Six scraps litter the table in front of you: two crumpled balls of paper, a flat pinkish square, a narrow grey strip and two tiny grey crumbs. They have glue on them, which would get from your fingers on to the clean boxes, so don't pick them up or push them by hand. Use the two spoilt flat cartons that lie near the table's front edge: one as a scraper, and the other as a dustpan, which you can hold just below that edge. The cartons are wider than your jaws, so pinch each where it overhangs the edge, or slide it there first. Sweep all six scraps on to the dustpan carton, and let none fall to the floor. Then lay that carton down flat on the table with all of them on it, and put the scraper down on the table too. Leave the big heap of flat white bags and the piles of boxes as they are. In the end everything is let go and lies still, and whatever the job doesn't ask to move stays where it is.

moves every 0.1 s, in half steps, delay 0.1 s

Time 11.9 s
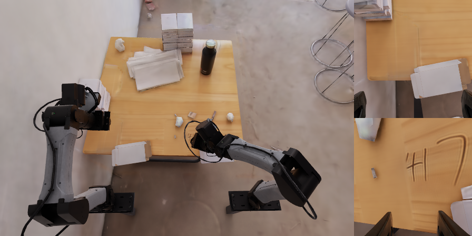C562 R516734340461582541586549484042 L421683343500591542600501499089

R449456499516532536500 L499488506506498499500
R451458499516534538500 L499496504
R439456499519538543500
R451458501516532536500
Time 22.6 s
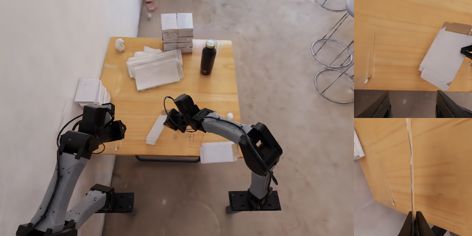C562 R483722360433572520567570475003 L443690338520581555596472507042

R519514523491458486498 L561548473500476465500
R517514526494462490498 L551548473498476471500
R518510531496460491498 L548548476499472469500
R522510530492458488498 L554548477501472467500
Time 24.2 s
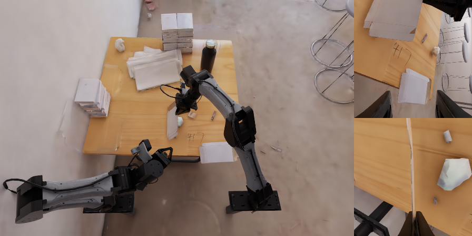C562 R496724372449584482586552500003 L490711322548549573552417521042

R541540499494498488498 L530548486507474477500
R558530497497498487498 L525554489506474481500
R573526494496496483498 L531552491509474477500
R576516492498496483498 L527552490508478481500
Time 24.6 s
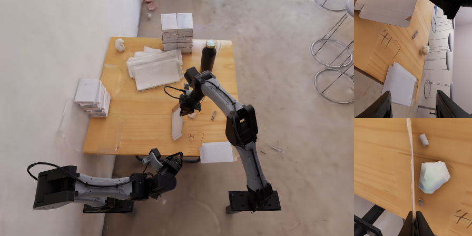C562 R503728373452586480587548499003 L502717319548536580533408522042

R583512494500498482498 L525556489509478486500
R587514495500498482498 L533548489510478482500
R584514492500496482498 L537544490512480482500
R585514495500496482498 L539542492512480482500
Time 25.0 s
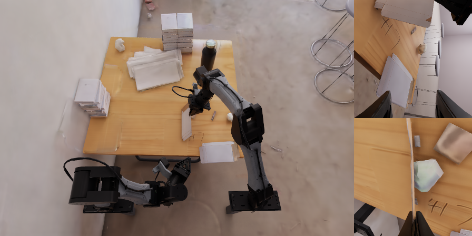C562 R513727373457588481590543498003 L509726316546529584523405520042

R586512491499496479498 L541546493514480485500
R584512490499498479498 L539548492513482487500
R582514490498504481498 L539552492515482489500
R583514488498510481498 L538554494516482493500
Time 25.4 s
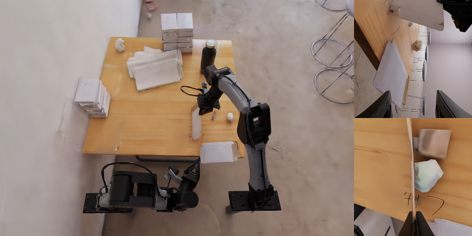C562 R526727374463591481593537497003 L521734315542517589507401515042

R581512487498514481498 L538558494517484498500
R575514486496520481498 L538562494518484502500
R567514486498524483498 L534562495517484506500
R556514486497526485498 L528560494516486510500
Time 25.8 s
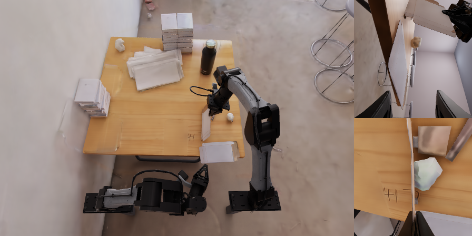C562 R537726372467593484594532488003 L531743314536507593497400508042

R548514486495524487498 L519550496514488511500
R544514485495524487498 L505534497511492515500
R542514485495522487498 L495520497507494514500
R541514483495520487498 L491510496503496513500
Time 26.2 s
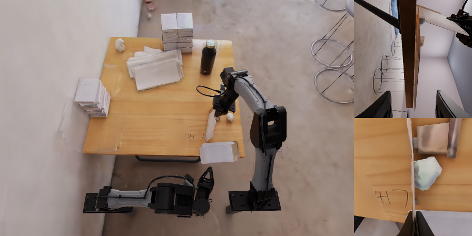C562 R543726370469594486593528477003 L534748314532502595497400503042

R536514486494516488498 L491508496502498509500
R532514487496514491498 L491508494503500507500
R529514488496512491498 L491508494
R530514486496512491498 L491512496502500509500
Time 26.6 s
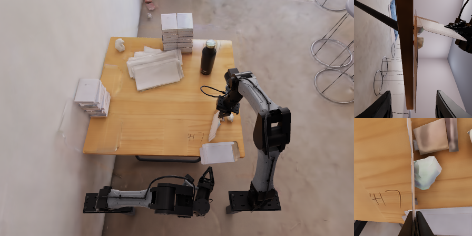C562 R547726369470595488592525471003 L534748314531501595499400502042

R528514486496512491498 L492510498501500506500
R525514487496510491498 L494506501
R521516490495508493498 L494506501
R514516491497504493498 L496504499
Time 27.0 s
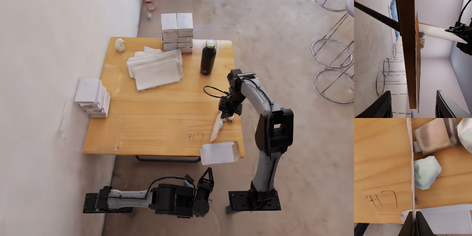C562 R549726369471595488592524467003 L533749314531502595501400501042

R512516490497504495498
R512516490495502495498
R510516492495502495498
R510516492497502493498
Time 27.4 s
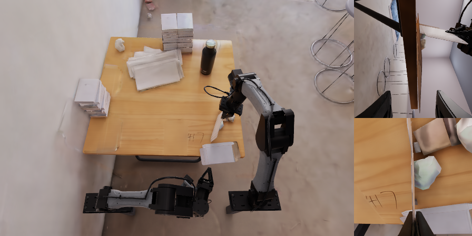C562 R550726369471595489591523466003 L533749313531502595501400501042

R510516492497502495498
R508514494497500495498
R507514495495498495498
R505514495497498495498
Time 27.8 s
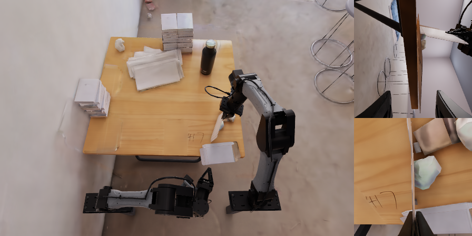C562 R550726368471595489591523465003 L533749313531502595502400501042

R505514497497498495498
R505514495497498495498
R505512495497498495498
R505512495497498495498
R505512495497498495498
R505512495497498495498
R505512495497498495498
R505512495497498495498
R505512497497498495498
R509510498497488495498 L501496521500498498500
R512510501497480495498 L503492540500496498500
R515508507499470496498 L508488555501494496500
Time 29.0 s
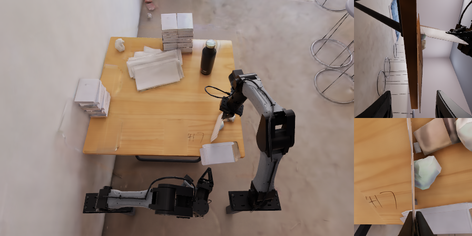C562 R550726368472595489591523466003 L533749314531502595501400501042

R518508512499466496498 L509484572499492494500
R517508514500464498498 L512486554499496496500
R516508518500464500498 L514486530
R514508520502464500498 L516482512500502492500
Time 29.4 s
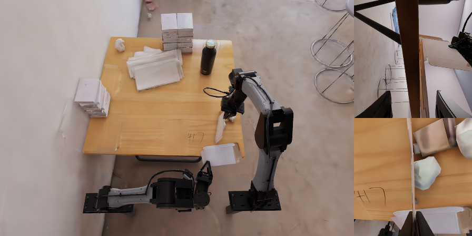C562 R553726368476596483596521481003 L532750322527503596503400502042

R512510521502466502498 L514480509500502492500
R506510520501476504498 L514480509500502492500
R500510516501484504498 L514480509500502492500
R475500519501494504498 L512480511502500492500
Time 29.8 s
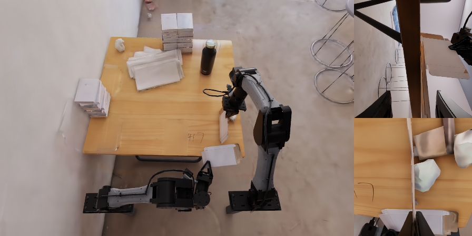C562 R555726369479596481598520493003 L533750322528503596502400502042

R454492522 L508482510501500494500
R455470525501516504498 L505488505
R454448521503532507498 L502492502
R469430518502548509498 L502492500
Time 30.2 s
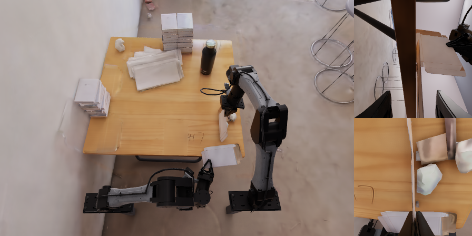C562 R553725371483597480598516493003 L534749323528502596500400502042

R483416521504556511498 L502492500
R488420526506560512498 L500492500
R489426530508562512498 L500494500
R491438533508564512498 L500496500
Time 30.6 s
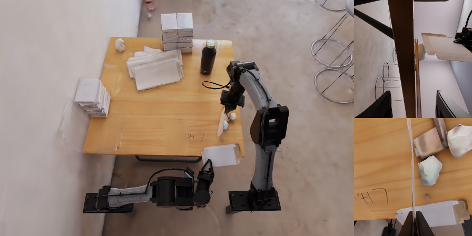C562 R553719373482597483595512471003 L534748323528502596500400502042

R489446532507564514498
R488452536507564514498
R487452538507564514498
R488454544509564514498
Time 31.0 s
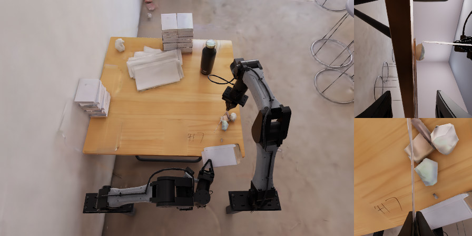C562 R556717376481598488581508442003 L534748323528501596500400502042

R488458544507564514498
R488462544508564512498
R490466545506564512498
R492470543504564511498
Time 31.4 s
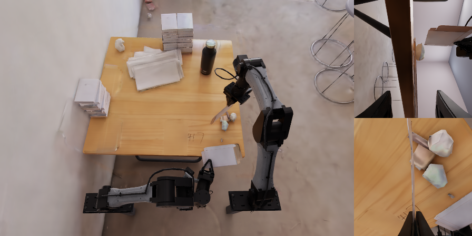C562 R556716381481598495561508421003 L534748323528501596500400502042

R494474546504564511498
R496478546504564511498
R496478544504564509498
R498476545504564509498
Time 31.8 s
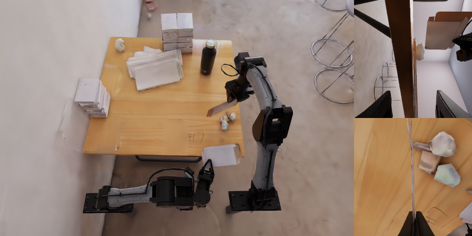C562 R558716385481598500539507408003 L534748323528501596500400502042

R498476545504564509498
R498484545504562509498
R499490541504560509498
R495498532504548509498
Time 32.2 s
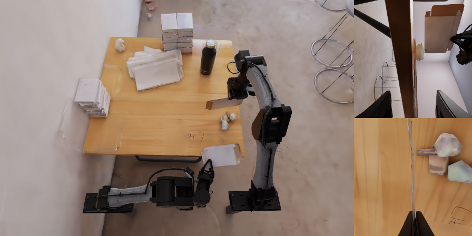C562 R559716389484599504512506401003 L534748323528501596500400502042

R492500525504538509498
R491506514502526511498
R490506508500520510498
R488504506502516511498
